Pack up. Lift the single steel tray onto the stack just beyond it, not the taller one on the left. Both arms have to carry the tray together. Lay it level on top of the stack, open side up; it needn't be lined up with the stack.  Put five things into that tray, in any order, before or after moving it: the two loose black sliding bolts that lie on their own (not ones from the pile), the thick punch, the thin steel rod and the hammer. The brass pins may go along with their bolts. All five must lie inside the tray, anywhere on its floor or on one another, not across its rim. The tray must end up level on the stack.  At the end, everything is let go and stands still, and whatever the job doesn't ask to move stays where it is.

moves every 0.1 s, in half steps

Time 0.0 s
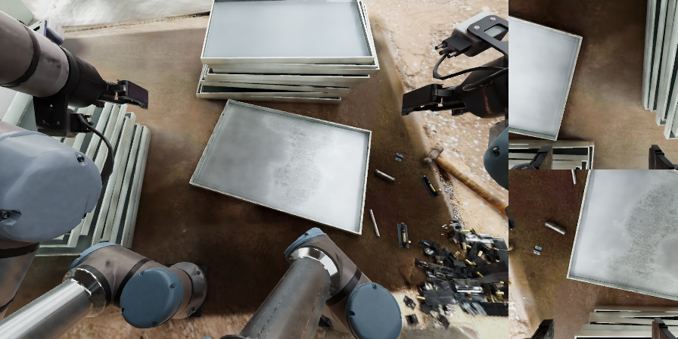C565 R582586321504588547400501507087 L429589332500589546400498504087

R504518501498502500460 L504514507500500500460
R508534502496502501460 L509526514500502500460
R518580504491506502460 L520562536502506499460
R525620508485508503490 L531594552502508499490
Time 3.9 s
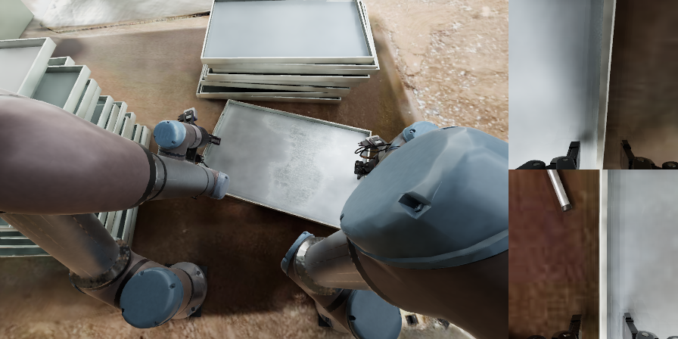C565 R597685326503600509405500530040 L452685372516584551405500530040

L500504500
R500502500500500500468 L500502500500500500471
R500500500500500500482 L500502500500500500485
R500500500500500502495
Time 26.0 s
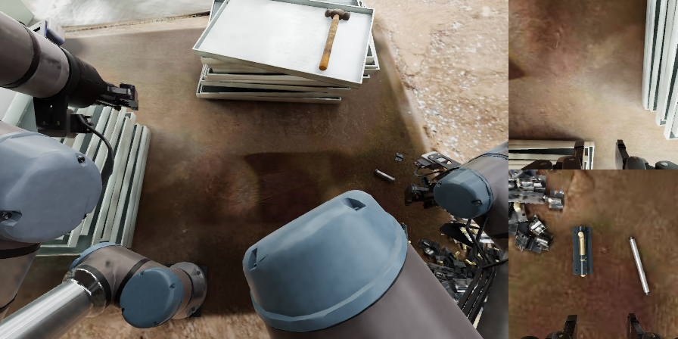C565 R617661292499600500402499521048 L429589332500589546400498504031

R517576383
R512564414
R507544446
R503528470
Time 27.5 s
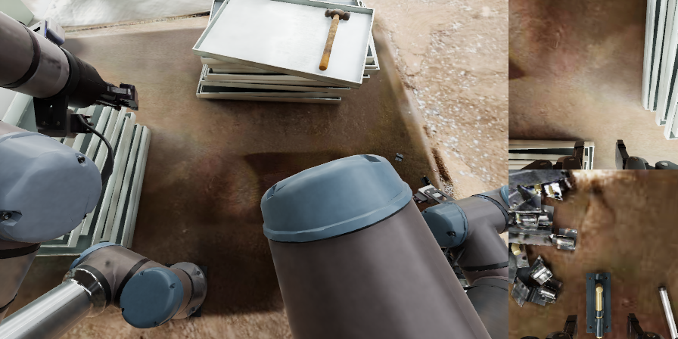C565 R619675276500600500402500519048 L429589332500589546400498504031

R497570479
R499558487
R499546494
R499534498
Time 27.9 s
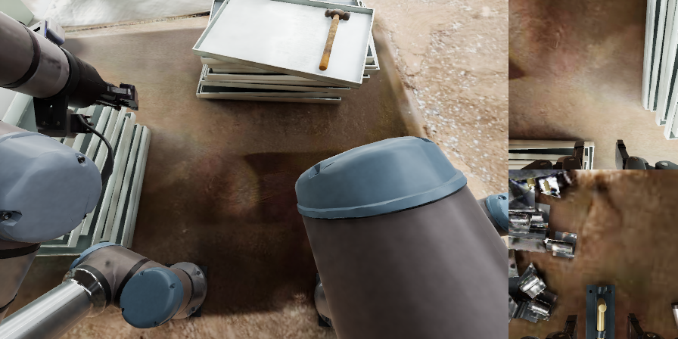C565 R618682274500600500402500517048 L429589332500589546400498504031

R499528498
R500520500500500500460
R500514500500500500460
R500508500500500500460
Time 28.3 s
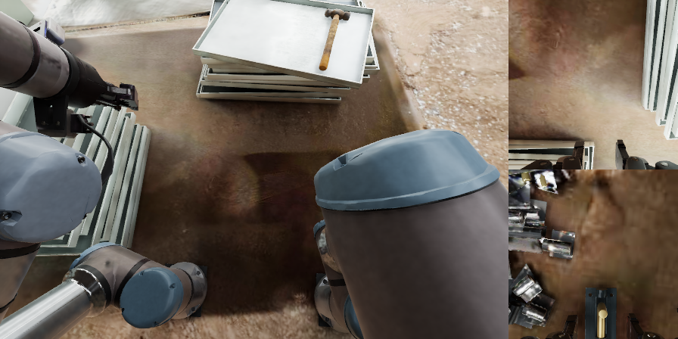C565 R618685274500600500401500517048 L429589332500589546400498504031

hold
R500502500500500500460
R500500500500500500474
R500500500500500500488
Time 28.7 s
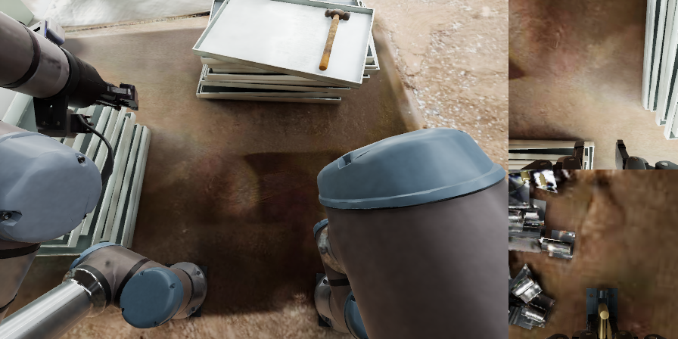C565 R618685274500600500401500517011 L429589332500589546400498504031

R500500500500500500488
R500500500500500500488
R498484501
R497468505
R486434525
R479402546
R458380583
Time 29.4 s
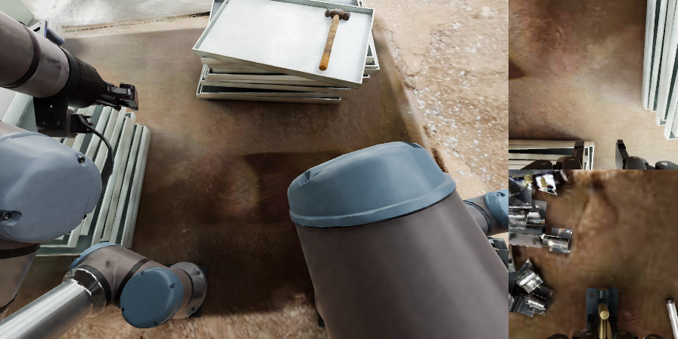C565 R617679276499600500401499517011 L429589332500589546400498504031

R440366613
R424366640500504498490
R413370658
R406376671500506500490
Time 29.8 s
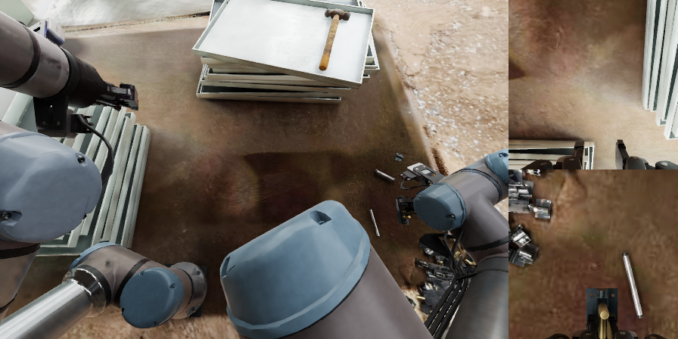C565 R611666289500600500402500518011 L429589332500589546400498504031

R400382678500506500490
R398388681500506500490
R397392685500508500490
R394396687500508500490
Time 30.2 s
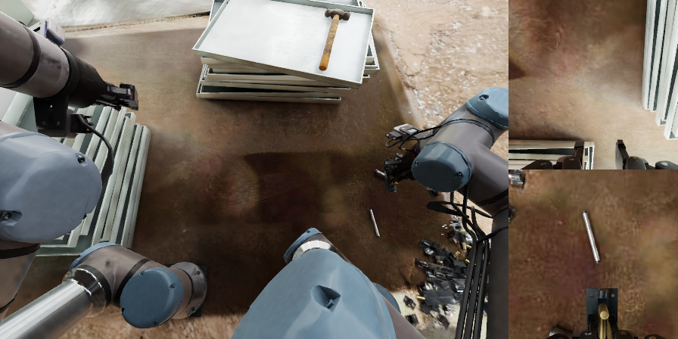C565 R598650313500600500402500520011 L429589332500589546400498504031

R394400689500508500490
R394402689500508500490
R393404691500508500490
R393408693500508500490
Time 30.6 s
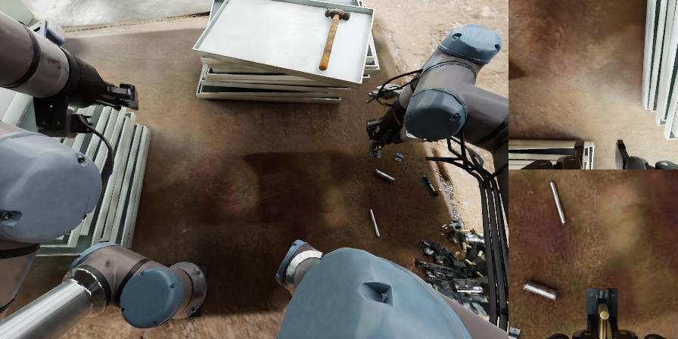C565 R588640333500600500403500523011 L429589332500589546400498504031

R391412692500510500490
R390416694500510500490
R390418694500510500490
R390424696500508500490
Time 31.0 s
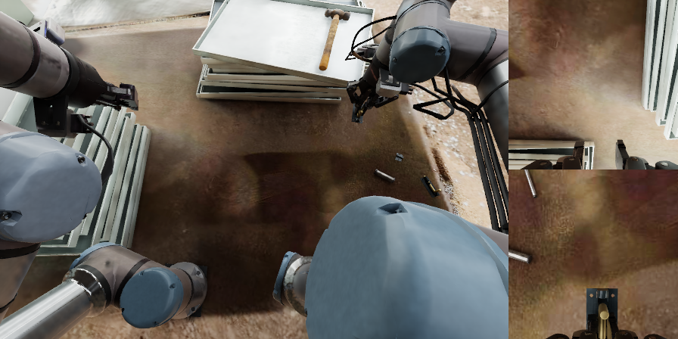C565 R575629356500600500404500527011 L429589332500589546400498504031

R388430697502508500490
R387440699502508500490
R387448699500508500490
R387468701500506500490
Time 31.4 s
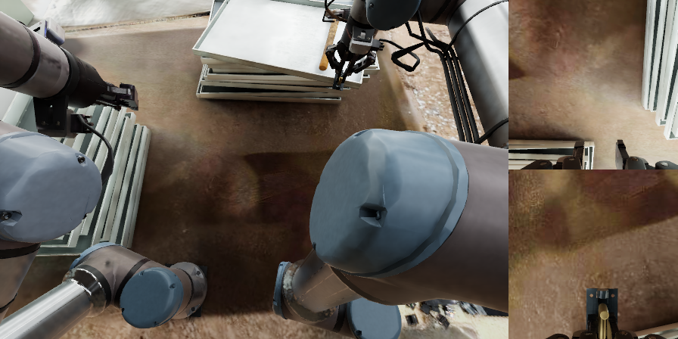C565 R563621380500600500405500530011 L429589332500589546400498504031

R384484703500506500490
R391510692
R395532683
R410552654
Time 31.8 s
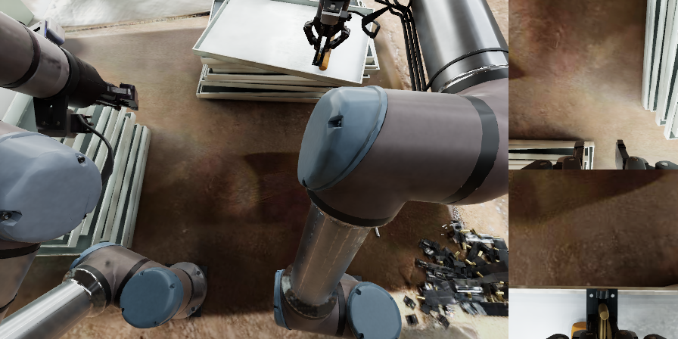C565 R548620407500600500405500532011 L429589332500589546400498504031

R425564628
R443564591
R460562567
R474552541
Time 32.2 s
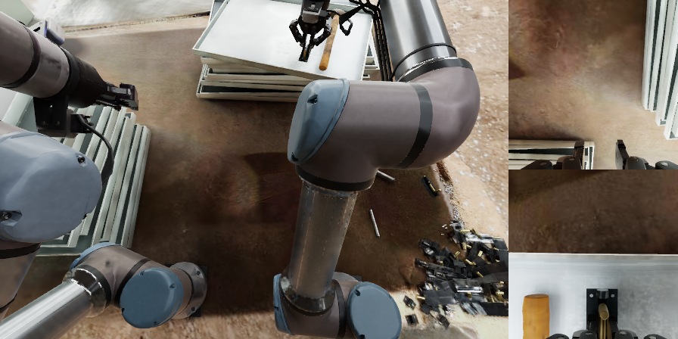C565 R541628420500600500405500532011 L429589332500589546400498504031

R483542527
R488532516
R491526510
R495518505500500500520
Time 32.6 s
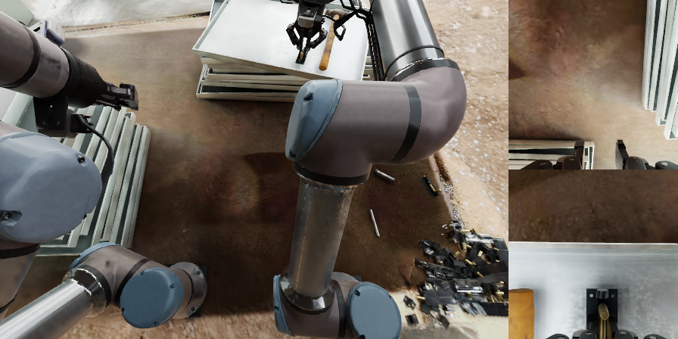C565 R540632422500600500405500532011 L429589332500589546400498504031

R495514503500500500520
R496508501500500500520
R496504501500500500520
R496502499500500500518
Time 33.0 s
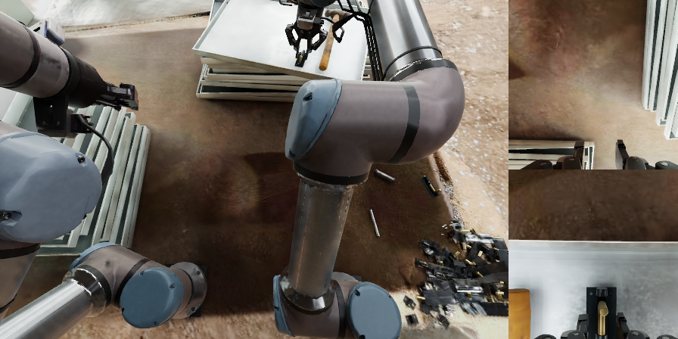C565 R540634422500600500405500532030 L429589332500589546400498504031

hold
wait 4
R500482498
R505466495
R529438472
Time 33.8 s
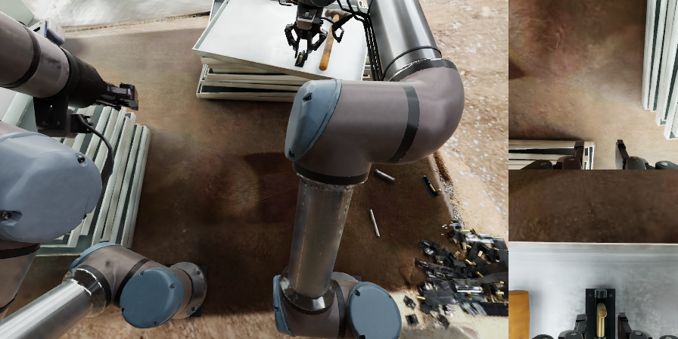C565 R539633422500600500405500532031 L429589332500589546400498504031

R555414449
R595416411500498500512
R625426381500494500512
R649448358500488500512
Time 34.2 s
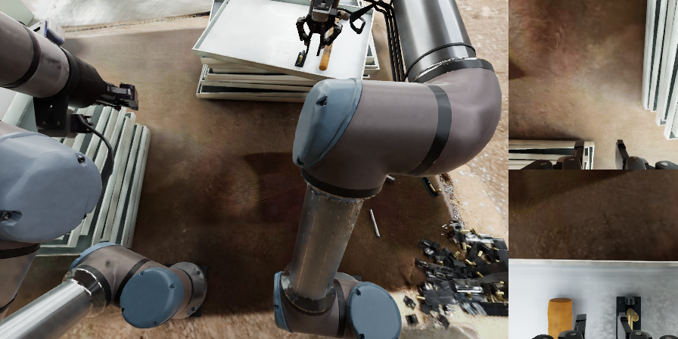C565 R549624413500600500405500531034 L429589332500589546400498504031

R662468345500484500512
R670490339500478500506
R672506335500474500500
R674524336500472500500
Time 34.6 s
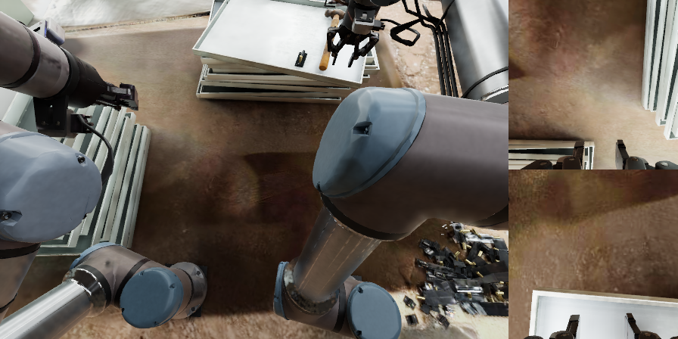C565 R569621394500600500403500524043 L429589332500589546400498504031

R674538338500470500500
R674552340502468500500
R673564343502466500500
R670574345502466500500
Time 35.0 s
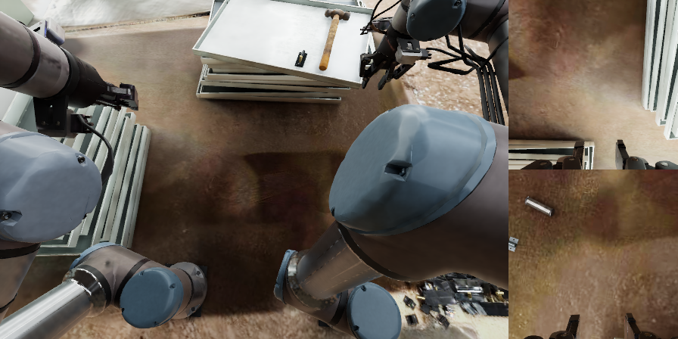C565 R590627375500600500401500511043 L429589332500589546400498504031

R669582349500466500500
R667590350500466500500
R666594354500466500500
R665600356500468500500
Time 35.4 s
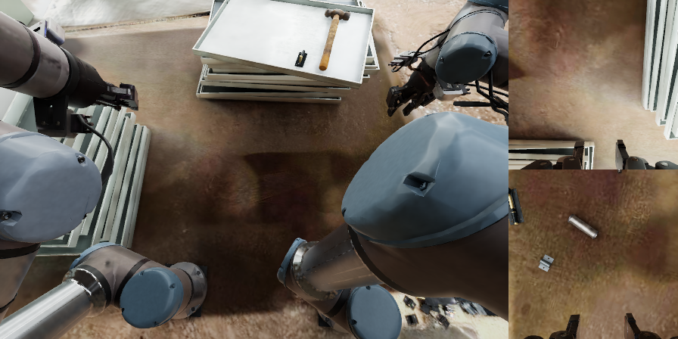C565 R608636360500600500400500498043 L429589332500589546400498504031

R665604358500470500500
R665608358500472500500
R663610360500474500500
R657612365500480500500
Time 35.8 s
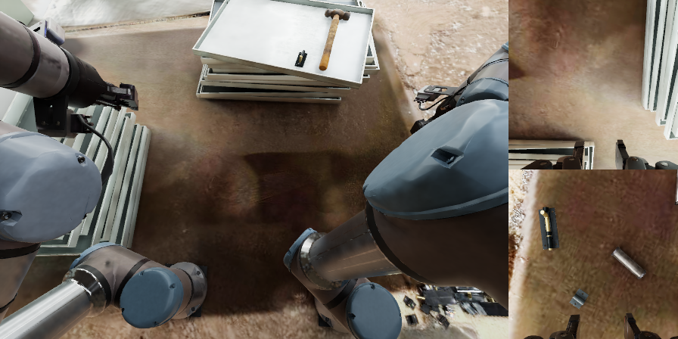C565 R630651341500600500401500485043 L429589332500589546400498504031

R652612369500484500500
R634606386500490500500
R616598400500494500500
R587582426
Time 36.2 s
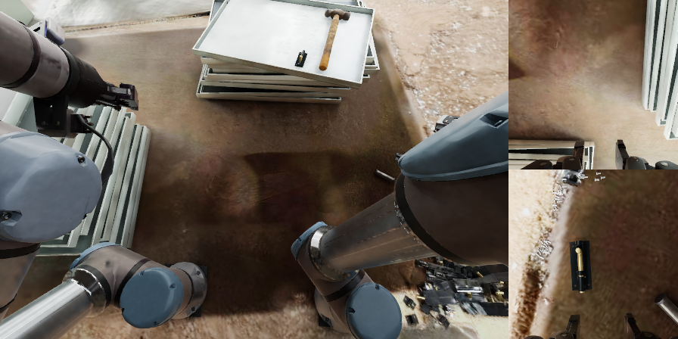C565 R647663327500600500402500480043 L429589332500589546400498504031

R562570445
R539548466
R523530479
R513518489
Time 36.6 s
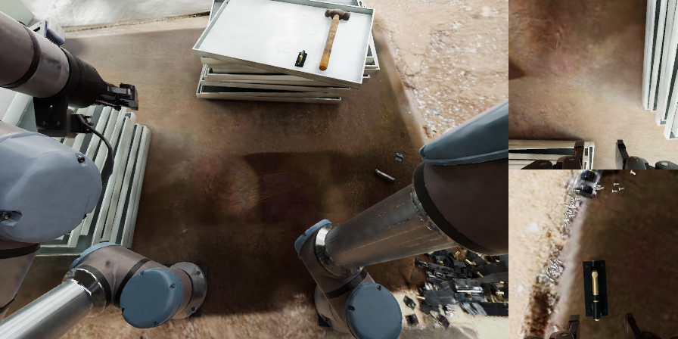C565 R653670322500600500402500480043 L429589332500589546400498504031

R508508494
R503504497
R502502499
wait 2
R505514489500496500500
R507524481500494500500
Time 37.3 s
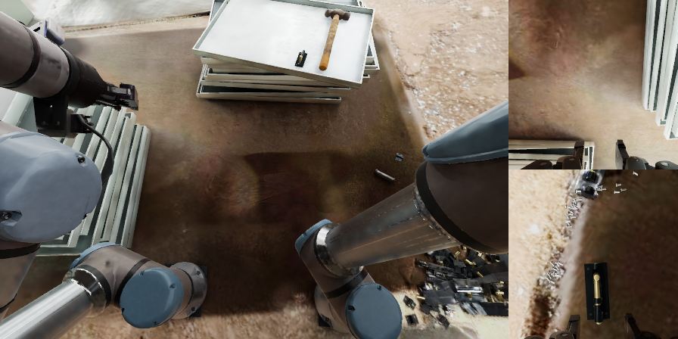C565 R653671321500600500402500479043 L429589332500589546400498504031

R508546473500490500500
R509564469500488500500
R508568473500490500500
R507568481500492500500
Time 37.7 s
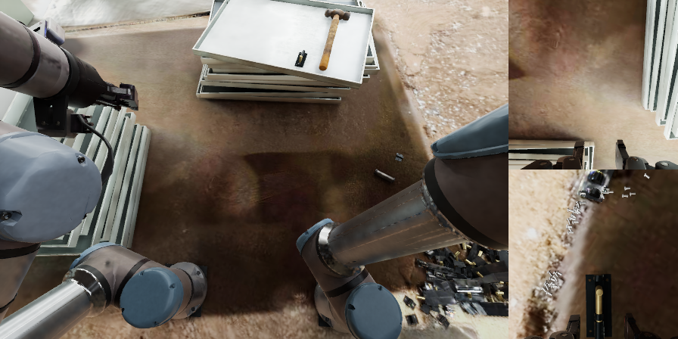C565 R654677318500600500403500475043 L429589332500589546400498504031

R505556487
R504546493
R501536496
R500528498
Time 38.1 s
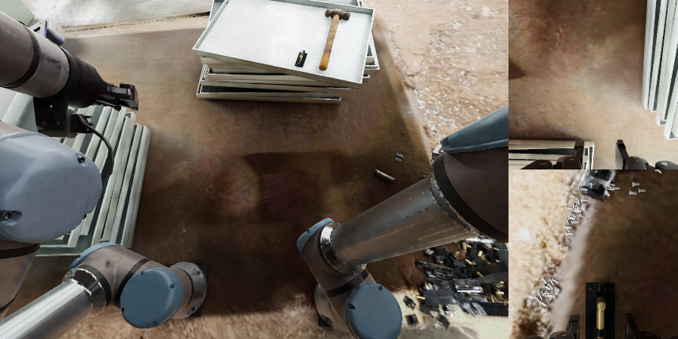C565 R654683317500600500404500474043 L429589332500589546400498504031

R500520498500500500460
R500514498500500500460
R500508498500500500460
R500506498
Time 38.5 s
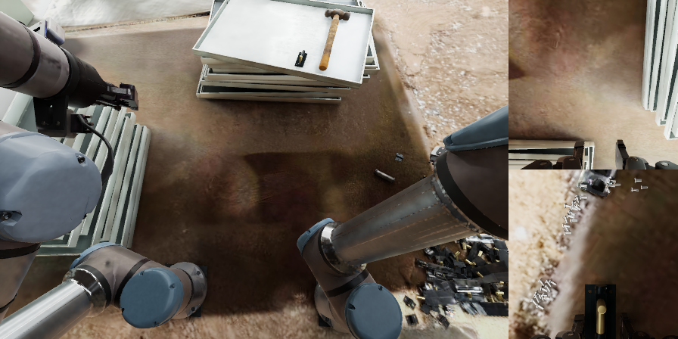C565 R654685317500600500404500474028 L429589332500589546400498504031

R500504498500500500465
R500502498500500500479
R500502498500500500489
R500502498500500502489
R498484501500500502489
R495468503
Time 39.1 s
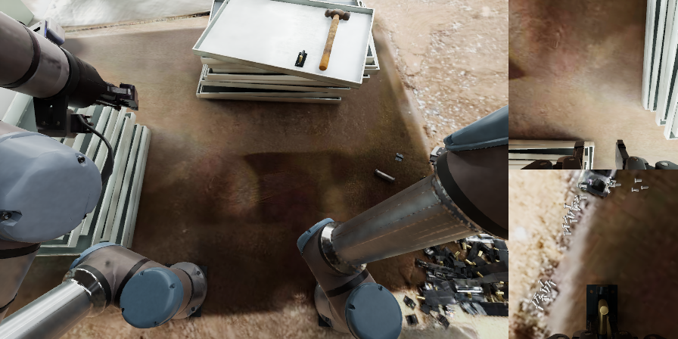C565 R654685317500600500404500474011 L429589332500589546400498504031

R475430517
R458394531
R422368553500502498490
R393354571
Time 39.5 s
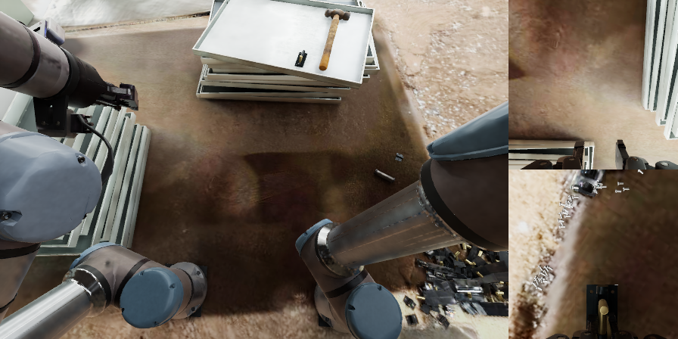C565 R649675320499600500404499474011 L429589332500589546400498504031

R367352586500508498490
R350354596500514500490
R338360604500518500490
R331364608500522500490
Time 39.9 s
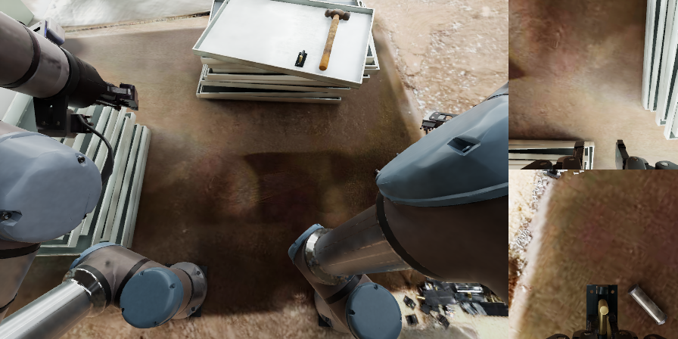C565 R633657332500600500402500478011 L429589332500589546400498504031

R325370613500524500490
R324374617500526500490
R322380620500528500490
R321384622502530500490
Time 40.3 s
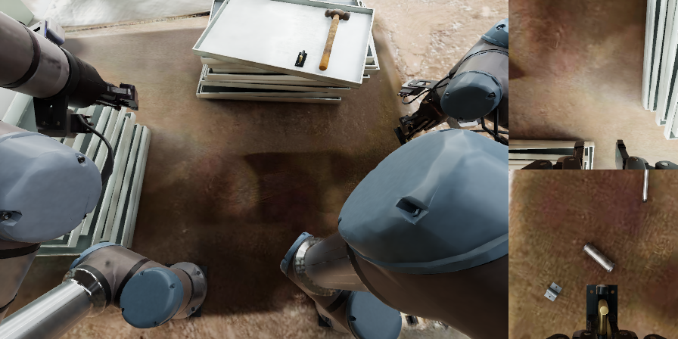C565 R612643346499600499401499489011 L429589332500589546400498504031

R320390628502530499490
R319396630502530500490
R320406636500532500490
R319412638500532500490
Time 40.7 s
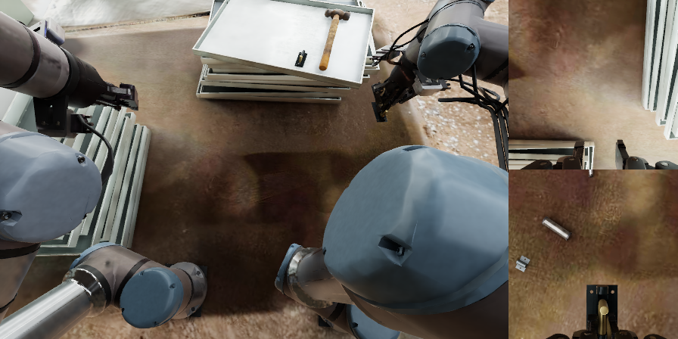C565 R590630361500600500400500502011 L429589332500589546400498504031

R320420645500532500490
R319426648500532500490
R320436653500530500490
R321444657500530500490
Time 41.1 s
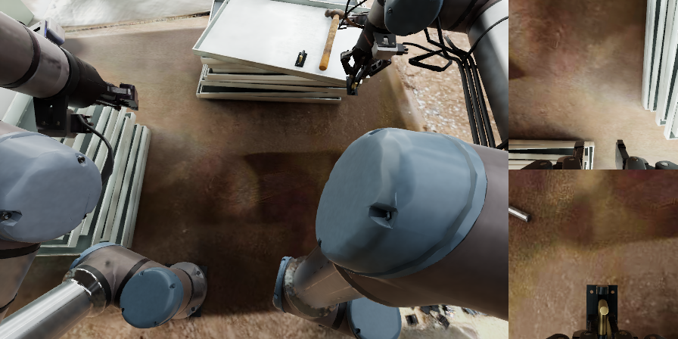C565 R569621379500600500401500515011 L429589332500589546400498504031

R322458661500528500490
R324468664500526500490
R325488668500524500490
R328504671500524500490
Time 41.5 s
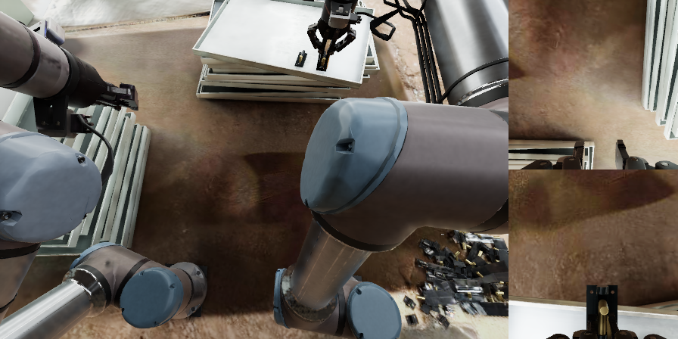C565 R549617399500600500403500526011 L429589332500589546400498504031

R336528665500518500490
R343546660500514500490
R367562637500508500490
R386572617
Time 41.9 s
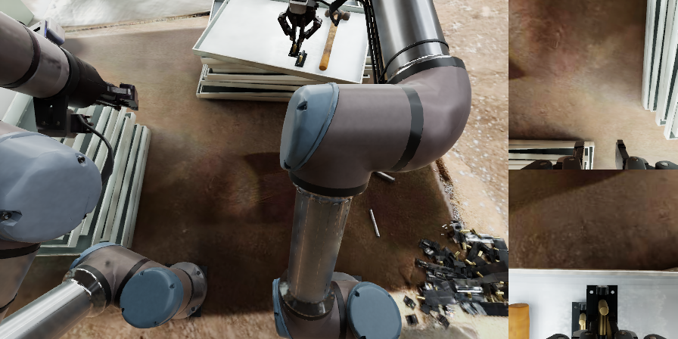C565 R530621419500600500405500532011 L429589332500589546400498504031

R416572587
R440570564
R462558540
R476548525
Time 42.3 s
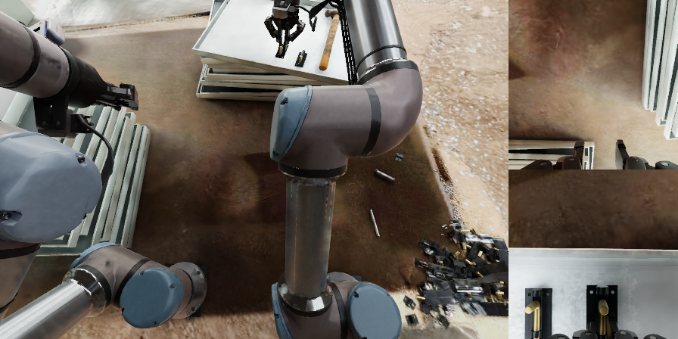C565 R522629427500600500405500532011 L429589332500589546400498504031

R486536515
R491528510
R495522505500500500520
R497516503500500500520
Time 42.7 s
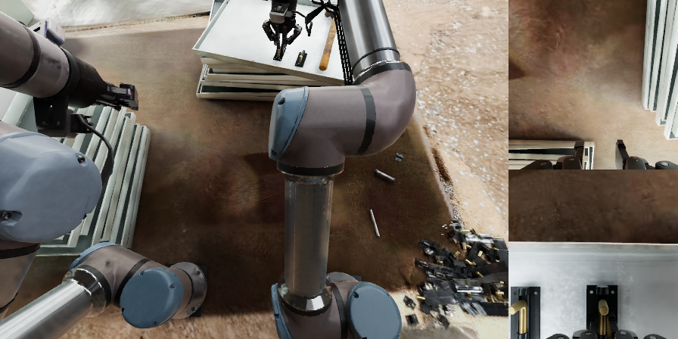C565 R521633429500600500405500532011 L429589332500589546400498504031

R498510501500500500520
R498506500500500500520
R498504500500500500518
hold
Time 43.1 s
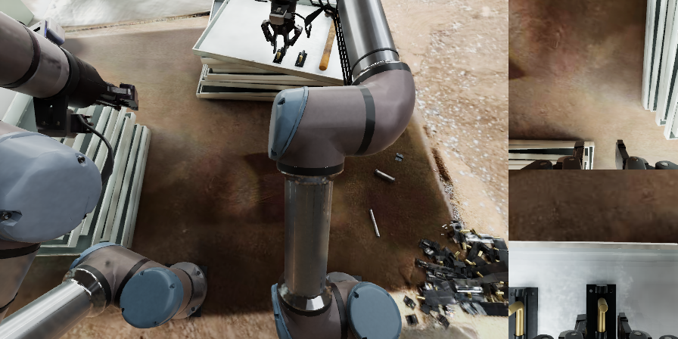C565 R520634429500600500405500532031 L429589332500589546400498504031

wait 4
R502482499
R503466497
R521436470
R540412444
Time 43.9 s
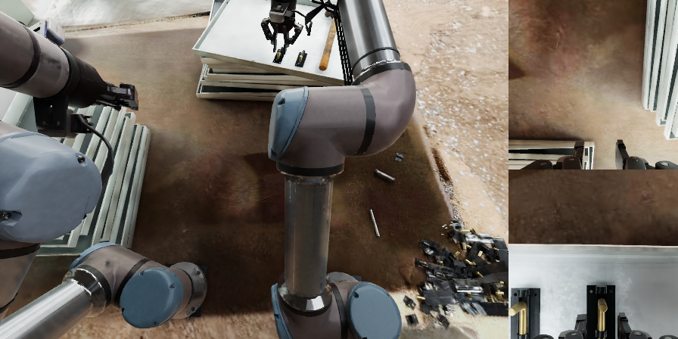C565 R520632428500600500405500532031 L429589332500589546400498504031

R573414400500490500513
R598426363500480500513
R621452337500464500513
R633476322500450500513
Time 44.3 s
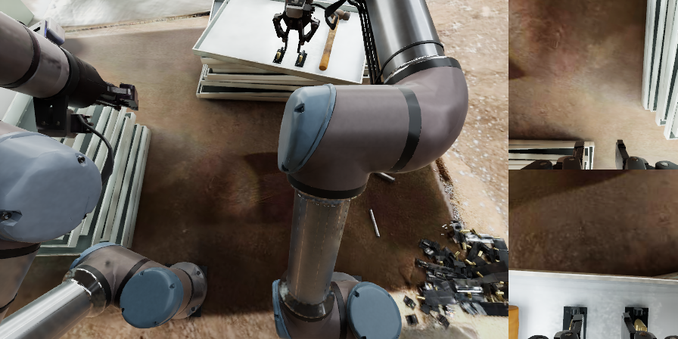C565 R531622414500600500403500525041 L429589332500589546400498504031

R642504316500438500506
R645524312500428500500
R648544317500422500500
R651558322500416500500
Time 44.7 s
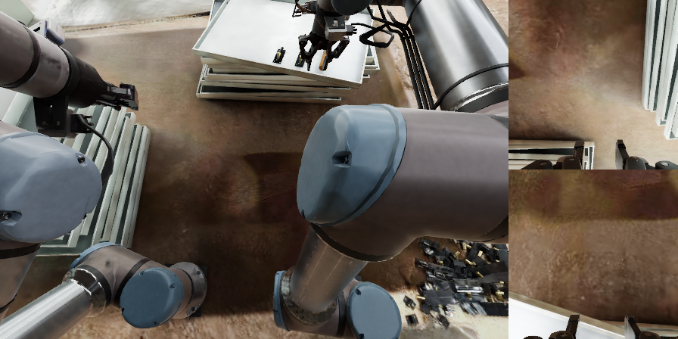C565 R546622394500600500400500502044 L429589332500589546400498504031

R652572328500412500500
R653582333500410500500
R653592339500410500500
R654600343500410500500
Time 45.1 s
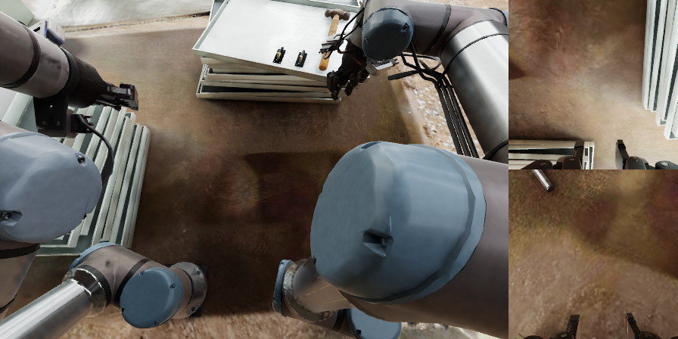C565 R567633372500600500408500461044 L429589332500589546400498504031

R655606348500414500500
R654612351500416500500
R653616355500422500500
R653620357500428500500
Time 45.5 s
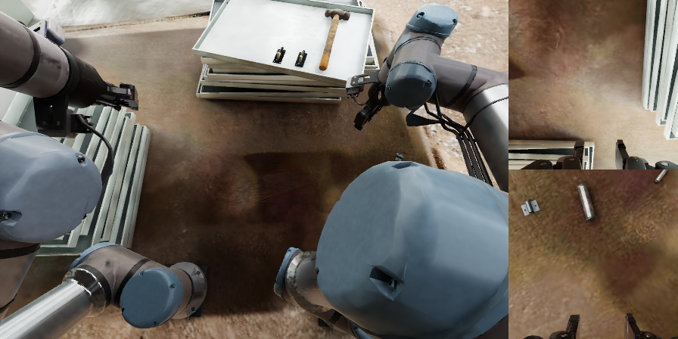C565 R586646354500600500427500432044 L429589332500589546400498504031

R649620365500442500500
R644620370500456500500
R626610386500472500500
R610602401500482500500
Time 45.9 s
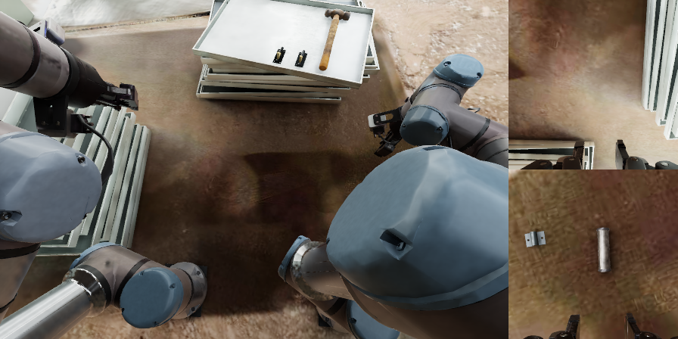C565 R603660339500600500442500419044 L429589332500589546400498504031

R581584427500490500500
R558572446
R536550468
R521532480
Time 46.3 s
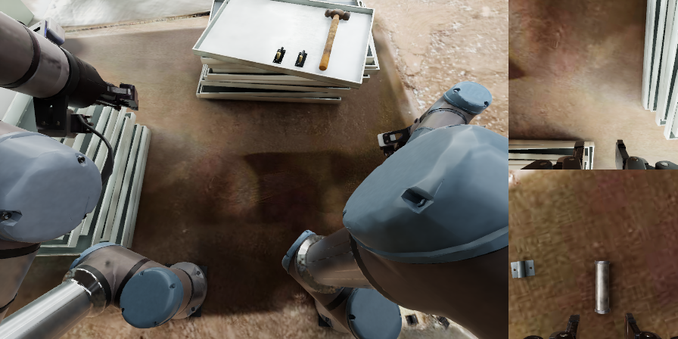C565 R611668332500600500444500417044 L429589332500589546400498504031

R511518490
R505510495
R503506497
R502504499
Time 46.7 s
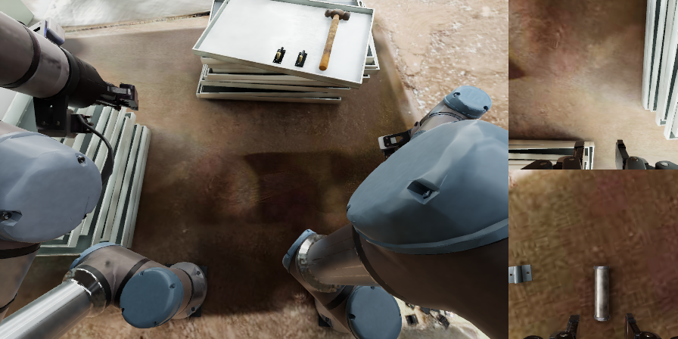C565 R612671331500600500445500417044 L429589332500589546400498504031

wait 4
R508510494
R515522487
R521544482
R523564479
R519570482
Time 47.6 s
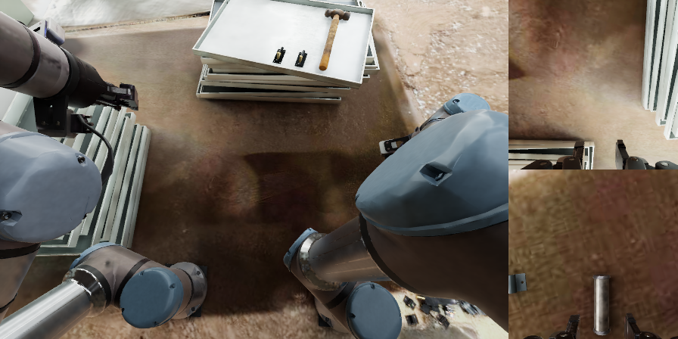C565 R614675329500600500445500417044 L429589332500589546400498504031

R513568487
R508556492
R503544495
R502534499
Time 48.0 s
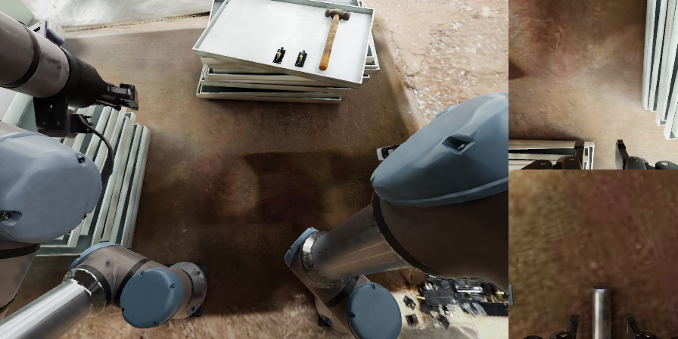C565 R616682328500600500445500417044 L429589332500589546400498504031

R500528498
R500520500500500500460
R500514500500500500460
R500508500500500500460
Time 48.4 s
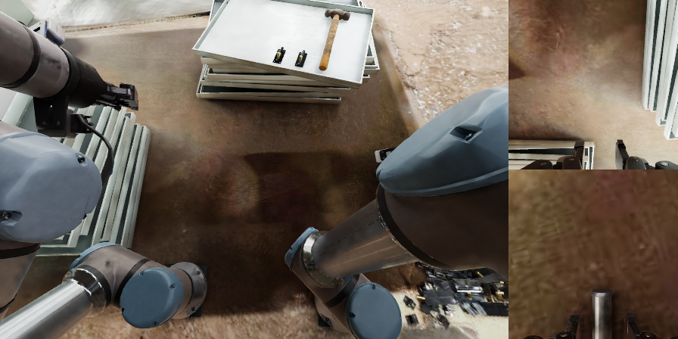C565 R616685327500600500445500417040 L429589332500589546400498504031

hold
R500502500500500500464
R500500500500500500478
R500500500500500500482
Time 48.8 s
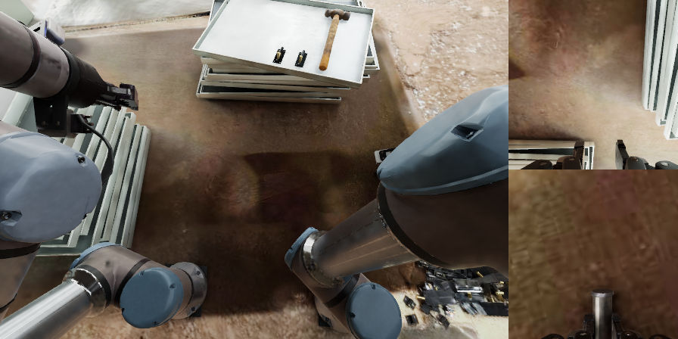C565 R616685328500600500445500417018 L429589332500589546400498504031

R500500500500500500482
R498484501500500500482
R498466501
R489426514
R483386529
R464352557500498500490
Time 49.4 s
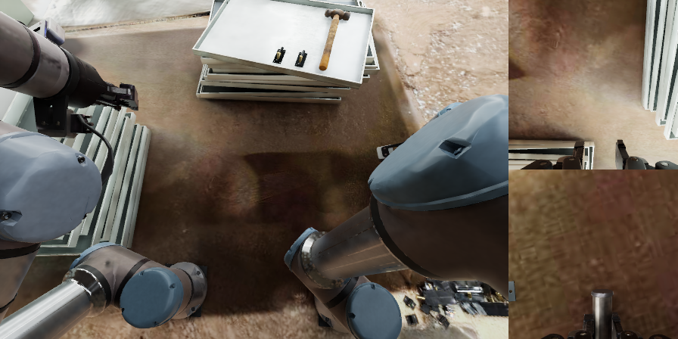C565 R615679329500600500445500417018 L429589332500589546400498504031

R451328579500494500490
R435318602500490500490
R423316617500488500490
R414320630500484498490
